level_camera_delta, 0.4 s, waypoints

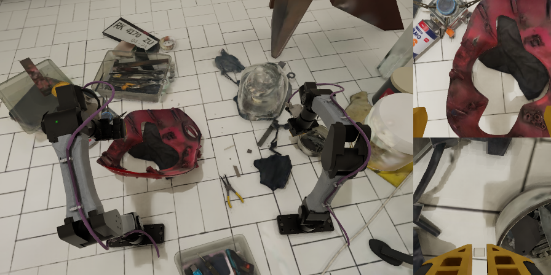R 358 893 534, -1 100 3, 95 0 30, 8. L -338 674 416, -4 89 46, 100 0 10, 93. Camera 984, -1 87 50, 100 2 0

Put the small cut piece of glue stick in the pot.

R555502512514486506495 L500500500
